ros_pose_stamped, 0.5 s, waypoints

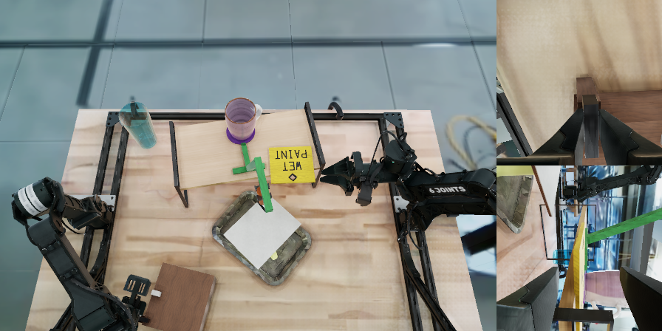R 86 -190 162, -4 100 -9, -1 9 100, 44. L -270 295 86, 0 1 -100, 97 -25 0, 10. Camera -312 4 1072, 43 1 -91, 1 -100 -1
right_pose: {position: {x: 0.0861, y: -0.1900, z: 0.1622}, orientation: {x: 0.016, y: -0.737, z: -0.675, w: 0.012}}
right_gripper: {position: 0.0440}
left_pose: {position: {x: -0.2696, y: 0.2946, z: 0.0862}, orientation: {x: -0.791, y: -0.611, z: -0.005, w: 0.003}}
left_gripper: {position: 0.0102}

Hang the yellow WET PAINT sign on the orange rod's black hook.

right_pose: {position: {x: 0.0867, y: -0.1897, z: 0.1624}, orientation: {x: 0.014, y: -0.737, z: -0.675, w: 0.011}}
right_gripper: {position: 0.0436}
left_pose: {position: {x: -0.2696, y: 0.2953, z: 0.0863}, orientation: {x: -0.785, y: -0.619, z: -0.003, w: 0.001}}
left_gripper: {position: 0.0280}
